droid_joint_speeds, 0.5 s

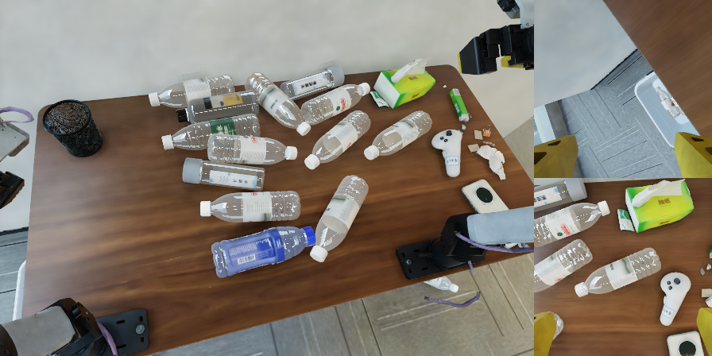R joints -12 77 97 -83 -6 -10, 274 -406 302, 47 1 -88, 0 -100 -1, 94. L joints 23 77 54 -39 0 62, 297 490 119, 44 18 -88, -54 -73 -42, 62. Camera -59 136 671, 42 -21 -88, -24 -96 12

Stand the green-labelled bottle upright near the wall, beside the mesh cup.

[0.00, 0.00, 0.00, 0.00, 0.00, 0.00, 0.00, -0.30, 0.21, 0.34, -0.22, 0.21, 0.15, 0.35]
